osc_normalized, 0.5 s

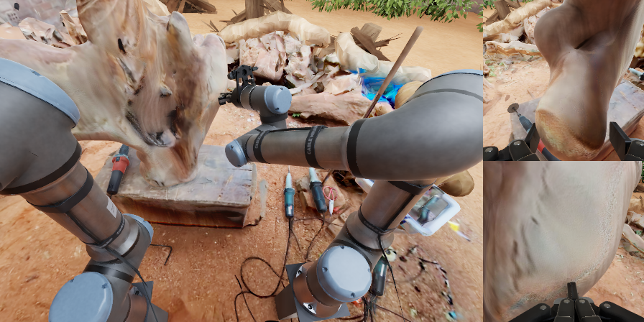R 630 -39 454, 78 46 -42, 51 -86 0, 0. L 425 552 461, 62 -60 -50, -70 -72 -1, 79. Camera -100 6 891, 66 -13 -74, -12 -99 6

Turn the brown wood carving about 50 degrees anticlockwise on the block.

[0.037, -0.009, -0.008, 0.001, 0.001, 0.014, 1.00, -0.045, -0.026, -0.006, -0.006, 0.009, 0.007, -0.79]
